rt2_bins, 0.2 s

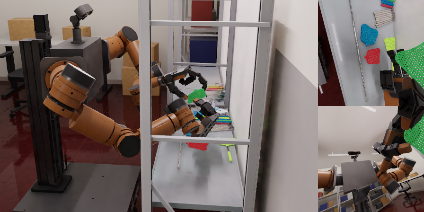R 518 -68 225, -57 58 58, 15 -63 77, 112, tips -95 -58 161, -150 -177 145, -125 -198 142, -37 -90 43, -19 -109 35. L 502 -9 273, 45 -35 -82, 81 55 21, 79, tips -91 65 156, -132 158 146, -96 166 152, -37 90 42, -19 109 34. Camera 508 -1777 851, -9 93 -34, 100 10 0

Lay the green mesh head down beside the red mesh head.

0 116 142 141 128 126 127 66 128 128 128 128 128 128 128 128 128 128 128 128 128 128 128 128 128 128 128 128 128 125 128 128 128 128 128 128 128 128 128 128 128 128 128 128 128
